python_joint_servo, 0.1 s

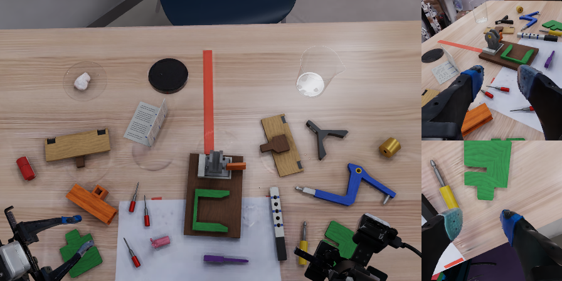R joints -26 23 -8 111 26 -43 -58, 165 -211 65, 27 -13 -95, -49 -87 -1, 38. L joints 1 -56 42 57 -3 -28 -72, 221 192 151, 47 -87 -12, -88 -46 -14, 34. Camera 125 2 814, 33 -1 -94, -3 -100 0
right.servo_j([-0.456, 0.401, -0.134, 1.936, 0.447, -0.743, -1.016])
right.gripper.move(0.038)
left.servo_j([0.023, -0.985, 0.733, 1.002, -0.056, -0.488, -1.250])
left.gripper.move(0.034)

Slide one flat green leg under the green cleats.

right.servo_j([-0.430, 0.334, -0.103, 1.891, 0.395, -0.718, -1.057])
right.gripper.move(0.039)
left.servo_j([-0.008, -1.001, 0.804, 1.000, -0.097, -0.463, -1.254])
